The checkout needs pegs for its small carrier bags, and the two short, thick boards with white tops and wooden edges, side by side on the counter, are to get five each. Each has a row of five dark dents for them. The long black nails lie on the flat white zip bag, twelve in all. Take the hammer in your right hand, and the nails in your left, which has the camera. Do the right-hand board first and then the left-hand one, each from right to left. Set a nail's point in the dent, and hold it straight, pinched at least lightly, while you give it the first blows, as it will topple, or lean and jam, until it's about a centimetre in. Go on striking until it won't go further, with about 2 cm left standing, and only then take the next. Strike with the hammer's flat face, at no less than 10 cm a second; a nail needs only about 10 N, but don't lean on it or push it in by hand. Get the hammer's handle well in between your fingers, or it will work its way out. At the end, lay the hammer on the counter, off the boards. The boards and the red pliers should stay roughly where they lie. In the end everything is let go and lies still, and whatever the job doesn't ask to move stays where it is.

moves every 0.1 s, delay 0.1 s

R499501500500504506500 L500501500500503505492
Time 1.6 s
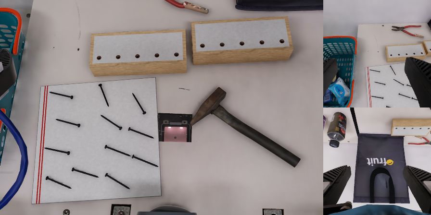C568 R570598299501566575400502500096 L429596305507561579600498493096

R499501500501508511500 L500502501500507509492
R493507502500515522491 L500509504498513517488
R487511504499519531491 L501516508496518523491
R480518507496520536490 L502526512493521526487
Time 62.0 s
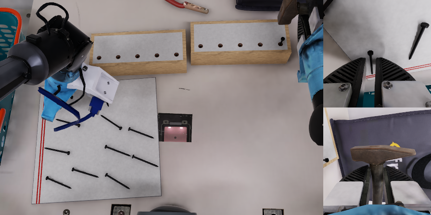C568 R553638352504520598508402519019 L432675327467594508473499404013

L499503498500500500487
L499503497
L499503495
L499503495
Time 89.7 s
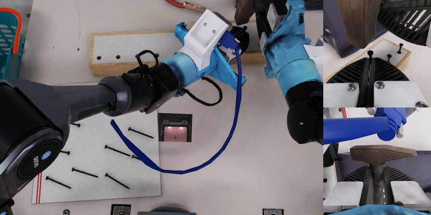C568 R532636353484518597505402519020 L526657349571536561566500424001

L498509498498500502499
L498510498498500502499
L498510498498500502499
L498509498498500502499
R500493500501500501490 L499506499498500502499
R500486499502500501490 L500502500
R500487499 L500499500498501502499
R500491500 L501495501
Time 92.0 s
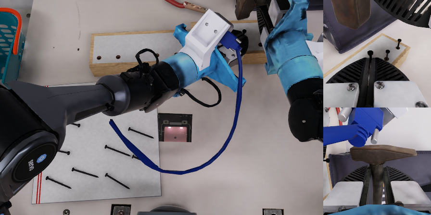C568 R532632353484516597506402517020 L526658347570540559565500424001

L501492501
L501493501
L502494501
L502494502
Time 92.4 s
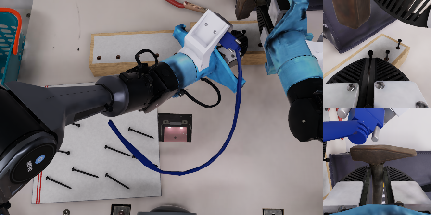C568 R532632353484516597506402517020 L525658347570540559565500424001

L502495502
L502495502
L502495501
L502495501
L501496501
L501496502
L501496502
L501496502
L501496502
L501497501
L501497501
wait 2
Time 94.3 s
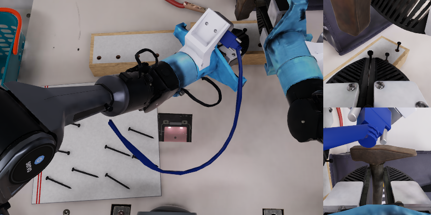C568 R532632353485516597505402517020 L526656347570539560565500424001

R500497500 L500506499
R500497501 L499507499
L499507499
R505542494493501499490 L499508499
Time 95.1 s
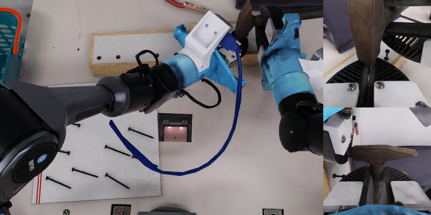C568 R533643351489523597506403523020 L526658347570540559565500424001

R496466505506499499490
R505532495496501498490 L501501500
R513591486485502497490 L501503500
R506541494492501499490 L501503500
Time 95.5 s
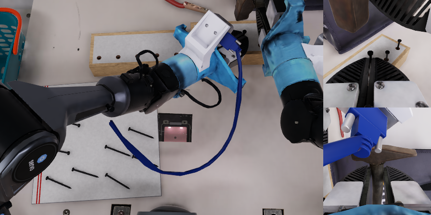C568 R532632353488516598505402517020 L526658347570540560565500424001

R494469503503498501490 L501503500
R492454505506497499490
R495466505506499499490
R506532495496501498490 L501500500
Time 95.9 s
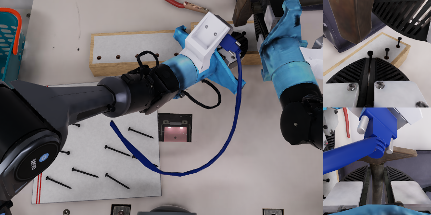C568 R532634353487518598506402519020 L526659347570540560565500424001

R514591486485503497490 L501502500
R506542494492501499490 L501502500
R495469503503498501490 L501502500
R492454505506497499490
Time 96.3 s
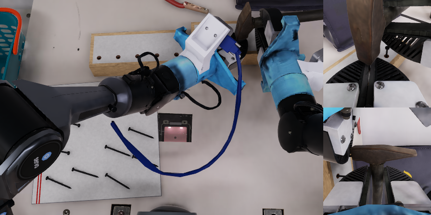C568 R533645351489523597506403524020 L526660347570540560565500424001

R496466505506499499490
R507532496496502498490 L501501500
R514591486485503497490 L501503500
R507542493492501499490 L501502500
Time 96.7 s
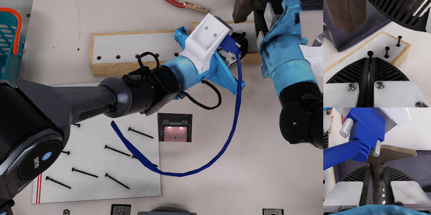C568 R532638353488519597504402520020 L526660347570540560565500424001

R495469503503498502490 L500502500
R493454506506498499490
R496466506506499499490
R501489502
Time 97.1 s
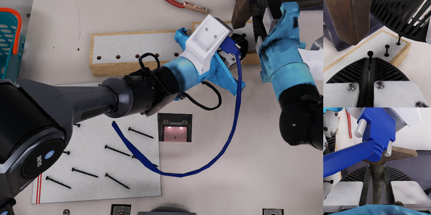C568 R531636353487519597505402520020 L526661347570540560565500424001

R502504499
R502506499
R502506499
R502505499
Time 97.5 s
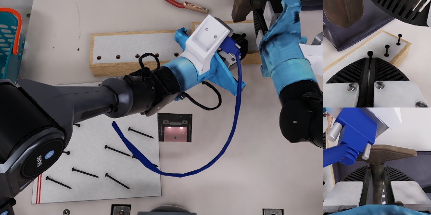C568 R531634353487517598505402518020 L526661347570540560565500424001

R502504500
R501503500
R501502500
hold
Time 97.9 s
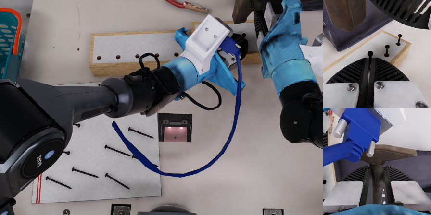C568 R532635353487518597505402519020 L526661347570540560565500424001

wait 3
L500500500500500500519
L500500500500500500519
L500501500500500500513
L499502500
L499503500
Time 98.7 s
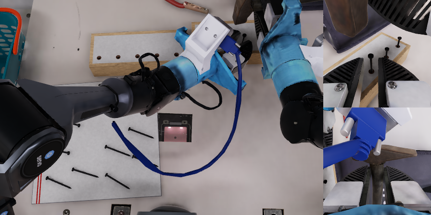C568 R532635353487518597505402519020 L526660347570538560565500424019

L499503500
L499503500
R500498500 L489499491
R501496500501501500490 L479495483499499502500
R501496500 L465491471489493500500
R501496500 L456489464481488498500
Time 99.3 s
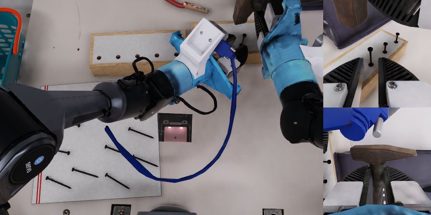C568 R532635353488519597505402519020 L522659344570540560565499424019

R505537494494502499490 L452493462472482495500
R511579487488502497490 L454499462468479493500
R503532494495501499490 L457504463466477492500
R492465504505498502490 L460507465465476492500
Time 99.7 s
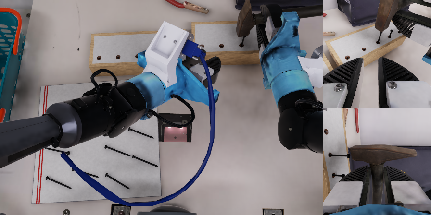C568 R535646352491524597504403525020 L507653333561552560578477441019

R489450507508497500490 L463509467465475492500
R492460506507498500490 L465510467465475491500
R502522496498500499490 L466511469465474492500
R509578487488502498490 L467511470465473492500
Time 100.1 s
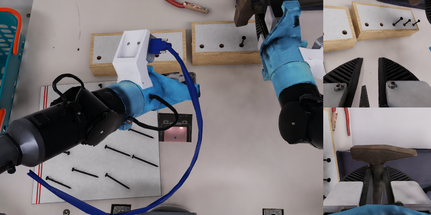C568 R533637353489519597504402520020 L497653324552566554585456473019

R503533494494500500490 L469511473466472493500
R493465504504498502490 L473508476467472493500
R490450507507497499490 L475508478467472493500
R493460506507498500490 L477508478467472494500
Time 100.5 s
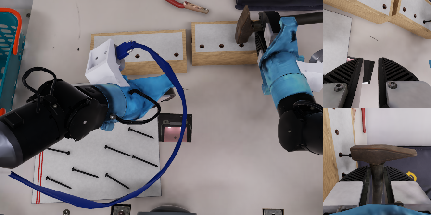C568 R533645352489525596504403526020 L486657315541582539582448524019

R503525496498501499490 L479509478466472495500
R511583486487502498490 L481510479466472496500
R504536493494501500490 L483514481465473497500
R493466503504498502490 L485517481464474498500
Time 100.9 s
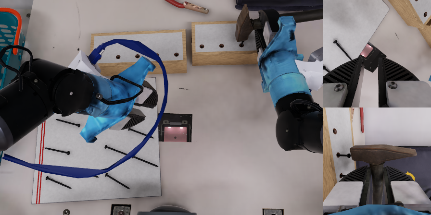C568 R534650352491525596504403525020 L479658310535591521565460565019

R490457504505497498490 L489518483465477499500
R493465505506498500490 L492517484467479500500
R497481503504499500490 L495514488473484500500
R498494500 L497512490479489501500
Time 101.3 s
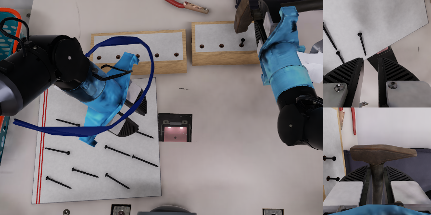C568 R533642353489522597504403522020 L475663307533595499544486589019

R498495500 L499508492487494500500
R498494500 L500505492492498500500
R499494500 L500503493495499500500
R499495500 L500502494495500500500
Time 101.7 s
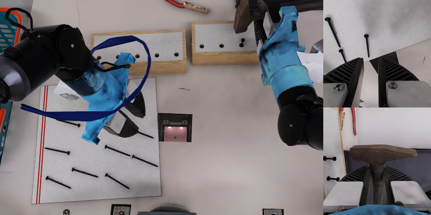C568 R533641353489522597504403523020 L475664306532594491537496593019

R499497500 L500502494495500500500
R499498501 L500502494496500500500
L500502495497500500500
L500501497
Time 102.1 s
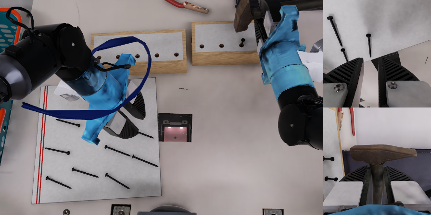C568 R533640353489521597504403522020 L475665305532594489537498593019

L500501498
hold
hold
hold
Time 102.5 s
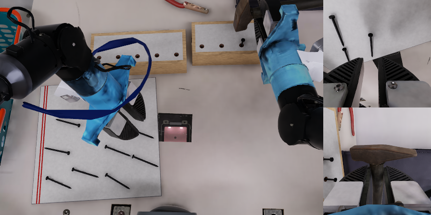C568 R532640353489521597504402522020 L475665305532594487537500593019

L500508500
L499515499
L499522500500499500495
L499526501501500500495
L499523502502500500494
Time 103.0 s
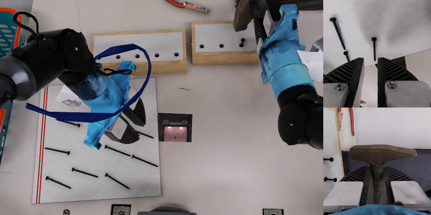C568 R532640353488521597504402522020 L474669303532594485536502593016

L500519502
L500513503
L500509502
L499505502
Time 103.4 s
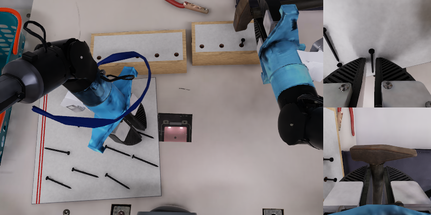C568 R532640353488521597504402522020 L475675304532594487536501593012

L499503501
L499503501
L499503501
L499503500
L499503500500500500488
